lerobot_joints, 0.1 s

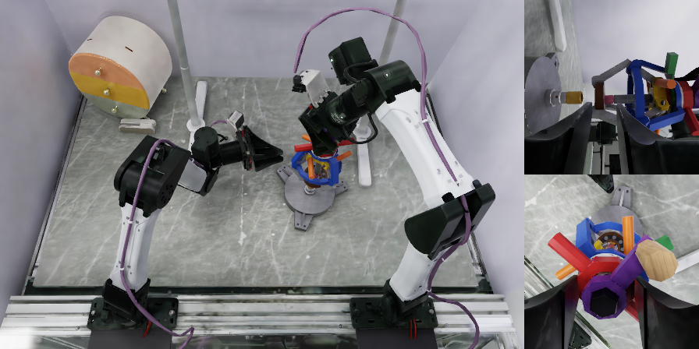R joints 25 102 116 -80 -16 -27, 321 -122 265, 24 41 -88, 82 -57 -4, 56. L joints -24 128 59 72 50 -90, 377 -31 123, 27 -96 3, -1 2 100, 27. Camera -175 42 954, 51 -4 -86, -1 -100 4
{"right_j1.pos": 24.8, "right_j2.pos": 102.1, "right_j3.pos": 116.0, "right_j4.pos": -79.9, "right_j5.pos": -15.5, "right_j6.pos": -26.5, "right_grip.pos": 62, "left_j1.pos": -24.0, "left_j2.pos": 128.4, "left_j3.pos": 58.5, "left_j4.pos": 71.5, "left_j5.pos": 49.9, "left_j6.pos": -90.0, "left_grip.pos": 30}

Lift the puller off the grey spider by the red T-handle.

{"right_j1.pos": 23.7, "right_j2.pos": 92.1, "right_j3.pos": 106.1, "right_j4.pos": -80.0, "right_j5.pos": -16.0, "right_j6.pos": -27.4, "right_grip.pos": 17, "left_j1.pos": -24.0, "left_j2.pos": 128.4, "left_j3.pos": 58.5, "left_j4.pos": 71.5, "left_j5.pos": 49.9, "left_j6.pos": -90.0, "left_grip.pos": 31}
